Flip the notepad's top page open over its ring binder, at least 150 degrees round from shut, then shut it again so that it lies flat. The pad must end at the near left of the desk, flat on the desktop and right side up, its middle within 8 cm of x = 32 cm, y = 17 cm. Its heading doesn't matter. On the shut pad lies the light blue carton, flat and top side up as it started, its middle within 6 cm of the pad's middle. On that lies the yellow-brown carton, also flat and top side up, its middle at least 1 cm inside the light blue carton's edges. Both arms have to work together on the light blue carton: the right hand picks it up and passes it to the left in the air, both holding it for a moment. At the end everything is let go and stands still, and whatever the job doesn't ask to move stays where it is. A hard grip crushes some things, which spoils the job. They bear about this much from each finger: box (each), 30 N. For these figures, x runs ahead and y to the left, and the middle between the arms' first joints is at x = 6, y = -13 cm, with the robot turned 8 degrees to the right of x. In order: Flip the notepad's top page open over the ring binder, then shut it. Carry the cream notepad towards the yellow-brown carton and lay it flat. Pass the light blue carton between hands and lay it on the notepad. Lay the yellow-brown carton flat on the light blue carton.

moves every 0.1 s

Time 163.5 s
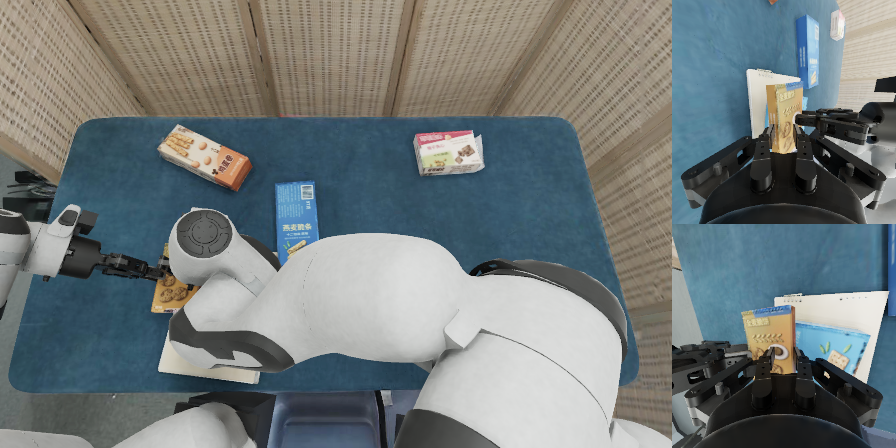C569 R426693291463593503592537489030e532571245 L409689291577563492563422493030e415557243

R526495482502493504500 L537499483500493502500
R528495480502493504500 L539498481500493502500
R531497477502493505500 L542500480499493501500
R532498477502493505500 L543501479499493501500
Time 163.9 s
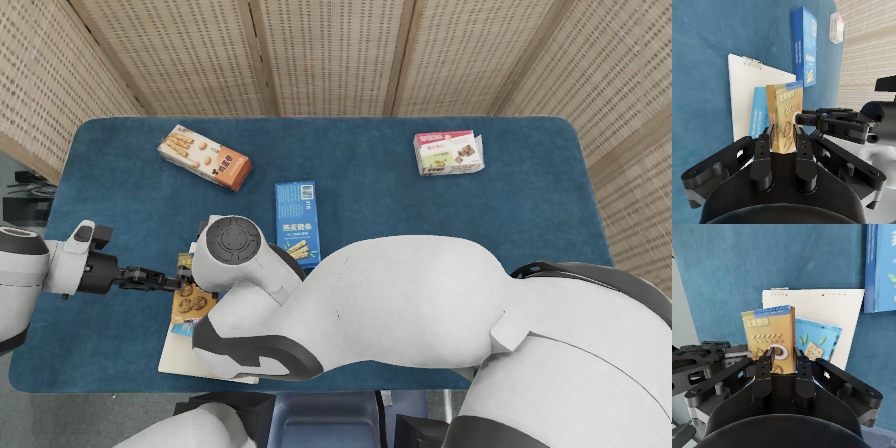C569 R436693287463593501593537495030e538568244 L419689285578563497563422497030e419553237

R523503482502495505500 L534506485499495502500
R513508487502496504500 L524511491500496502500
R502510491502497504500 L514513497
R496510494501498504500 L508514501
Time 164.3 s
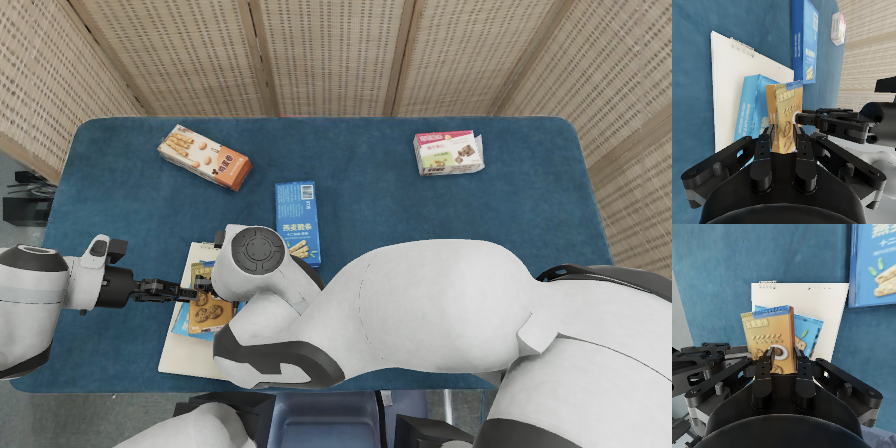C569 R442695284463593500593537498030e542566244 L425692281577563500563423500030e422552234

R494509496501498504500 L505513504
R492510497501499505500 L503513505
R491510498501499505500 L503514506
R491511497501498504500 L503514505
